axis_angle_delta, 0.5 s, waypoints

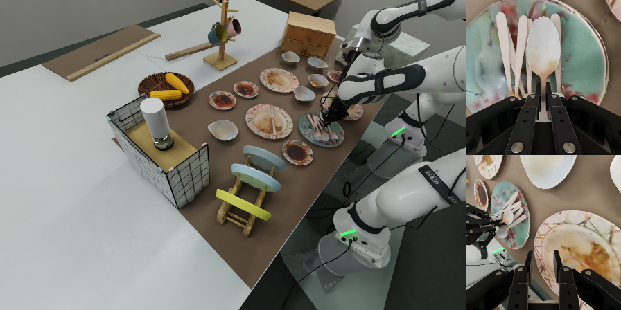R 401 -125 121, -20 61 -76, 23 -73 -65, 30. L 329 107 47, -1 0 -100, -70 -71 1, 8. Camera 263 988 723, 31 -50 -81, -74 -66 11

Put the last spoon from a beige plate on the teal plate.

right position: 0.0 0.0 0.0; rotation: 0.17 -0.78 -0.60 0.3; gripper: 3.0
left position: -0.1 0.1 0.0; rotation: 0.24 -0.93 0.29 0.3; gripper: 0.2
